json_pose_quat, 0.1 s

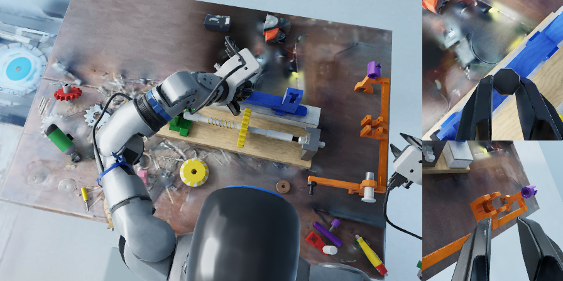R 287 -266 157, 72 46 -52, 69 -37 62, 23. L 366 35 113, 47 -51 -72, -73 -69 1, 18. Camera -1 41 859, 31 6 -95, 19 -98 0
{"right": {"position": [0.287, -0.266, 0.157], "rotation": [0.060, 0.671, 0.558, 0.484], "gripper": 0.023}, "left": {"position": [0.366, 0.035, 0.113], "rotation": [0.152, 0.852, -0.364, 0.343], "gripper": 0.018}}

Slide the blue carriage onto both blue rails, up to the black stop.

{"right": {"rotation": [0.060, 0.671, 0.559, 0.484]}, "left": {"position": [0.367, 0.043, 0.112], "rotation": [0.148, 0.854, -0.362, 0.344], "gripper": 0.003}}
